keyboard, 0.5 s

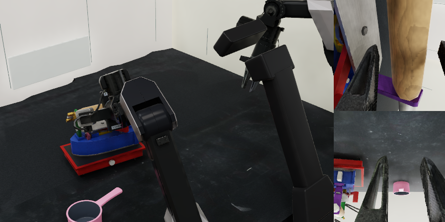R 245 664 1341, -35 90 -28, 64 1 -77, 31. L -171 672 1212, -42 45 79, -22 -89 39, 53. Camera 843, 0 49 87, 100 0 0

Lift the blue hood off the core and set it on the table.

L> a5 f6 w9
